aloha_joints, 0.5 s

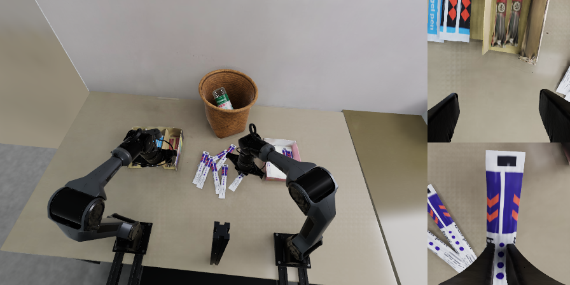R joints 39 106 -68 1 60 65, 263 -103 97, -1 -1 -100, -51 -86 1, 8. L joints -13 77 -49 -1 55 -23, 256 234 146, 22 -5 -97, 22 -97 10, 69. Camera -153 4 926, 56 2 -83, 8 -100 3
[-0.233, 1.338, -0.862, -0.013, 0.962, -0.401, 0.69, 0.681, 1.846, -1.193, 0.018, 1.052, 1.129, 0.08]

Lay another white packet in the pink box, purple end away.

[-0.233, 1.338, -0.862, -0.013, 0.962, -0.401, 0.70, 0.411, 1.855, -1.214, 0.002, 1.051, 0.665, 0.00]
